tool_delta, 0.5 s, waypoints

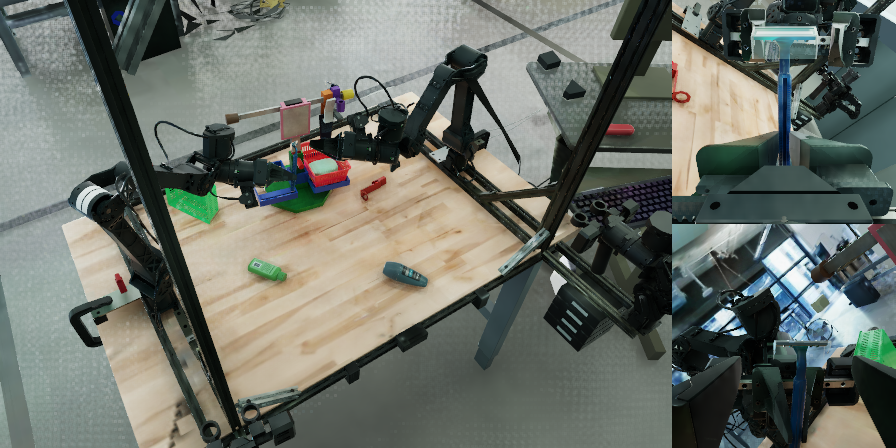R -53 765 946, -99 -13 1, -8 68 73, 62. L -106 819 896, 98 18 5, 16 -70 -70, 8. Camera 1036, 0 74 67, 100 0 0

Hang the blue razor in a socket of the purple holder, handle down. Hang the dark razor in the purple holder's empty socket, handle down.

R500500500500500500501 L502504505490499505492
